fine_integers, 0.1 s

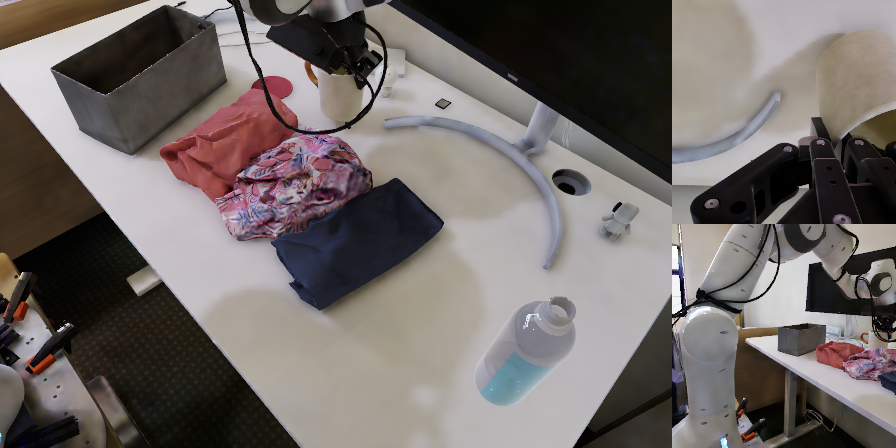R 774 -51 110, 36 -2 -93, -1 100 -2, 9. Camera 232 -529 582, 46 44 -78, 72 -70 3
77401,-5072,11043,-217,27723,-316,912

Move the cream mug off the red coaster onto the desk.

77821,-4546,10451,-386,27550,108,51
